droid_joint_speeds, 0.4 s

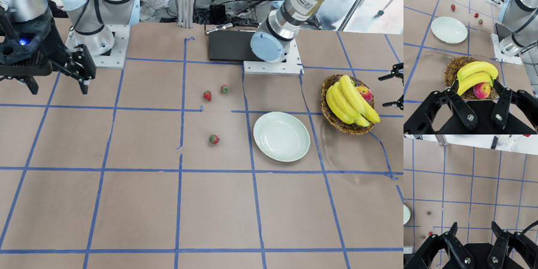R joints 93 -85 80 -89 -94 -3, 537 -235 377, 5 -5 -100, 10 -99 5, 88. L joints -29 -108 -95 -105 86 146, 326 656 156, -23 -57 -79, -95 -3 30, 87. Camera 869 13 802, -49 6 -87, 1 100 6

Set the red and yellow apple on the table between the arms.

[0.00, 0.00, 0.00, 0.00, 0.00, 0.00, 0.00, 0.27, -0.20, -0.04, 0.09, -0.03, 0.62, 0.00]
